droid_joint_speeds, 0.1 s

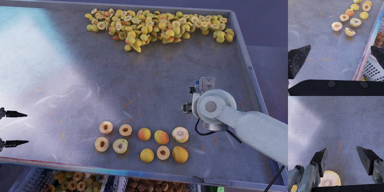R joints -129 -41 97 105 147 -27 56, 588 -189 107, 54 2 -84, 5 -100 0, 54. L joints 115 -15 -98 -97 -48 23 79, 397 367 196, 39 -73 -56, -88 -47 0, 100. Camera 129 -42 772, 60 6 -80, 10 -99 0

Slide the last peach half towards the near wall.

[0.18, 0.31, 0.04, -0.01, -0.20, -0.22, -0.12, 0.07, 0.00, 0.00, 0.00, 0.00, 0.00, 0.00, 0.00, 0.00]
